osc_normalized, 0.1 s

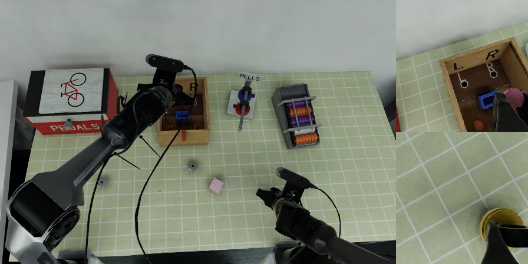R 174 -285 53, 40 -20 -89, -48 -88 -2, 31. L 434 11 230, 63 -21 -75, -32 -95 -1, 15. Camera -1 -7 909, 41 -6 -91, -5 -100 4

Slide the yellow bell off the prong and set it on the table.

[0.002, 0.004, -0.001, 0.000, 0.000, 0.000, 0.56, 0.000, 0.000, 0.000, 0.000, 0.000, 0.000, 1.00]
